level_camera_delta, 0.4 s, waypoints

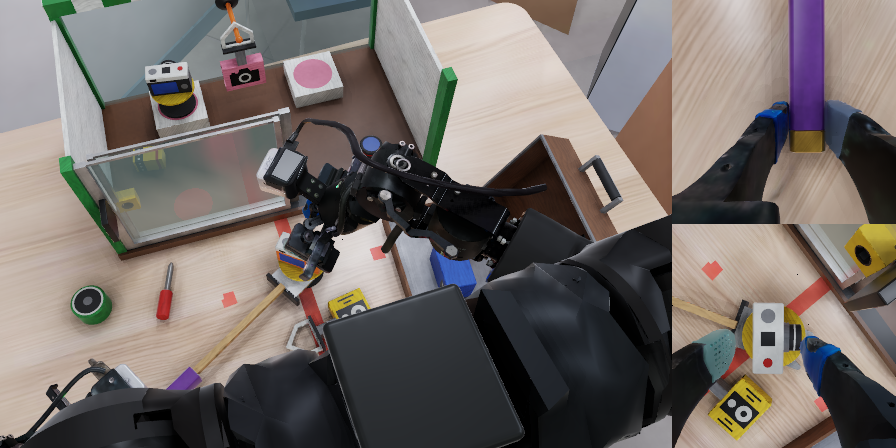R -44 667 356, -49 85 19, 36 0 93, 45. L -226 762 150, 39 80 45, 74 2 -67, 20. Camera 787, 0 88 48, 100 0 0

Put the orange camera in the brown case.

R479544506498499497501 L500500500500500500487
